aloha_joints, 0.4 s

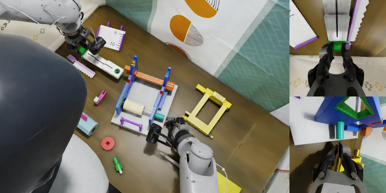R joints -75 -46 54 -96 -124 -32 -8, 410 -130 29, 45 62 -64, 73 15 66, 2. L joints -13 -55 55 -69 35 -42 -15, 451 349 52, -1 -1 -100, -100 -1 1, 22. Camera 113 -203 1105, 28 19 -94, 55 -83 0
[-0.231, -0.954, 0.958, -1.202, 0.610, -0.733, -0.266, 0.18, -1.310, -0.805, 0.937, -1.673, -2.167, -0.558, -0.134, 0.01]

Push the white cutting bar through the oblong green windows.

[-0.210, -0.922, 0.894, -1.208, 0.635, -0.749, -0.310, 0.00, -1.310, -0.805, 0.937, -1.673, -2.167, -0.558, -0.134, 0.01]
